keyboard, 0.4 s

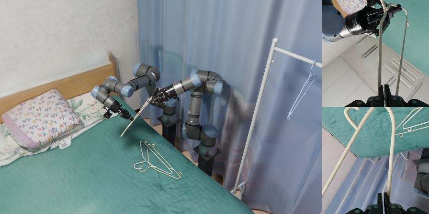R -187 1143 1445, 78 55 -29, 5 41 91, 5. L -68 935 1360, -90 42 -11, 40 71 -58, 5. Camera 1598, 0 58 81, 100 0 0

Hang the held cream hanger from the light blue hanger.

R> z25 L> x5
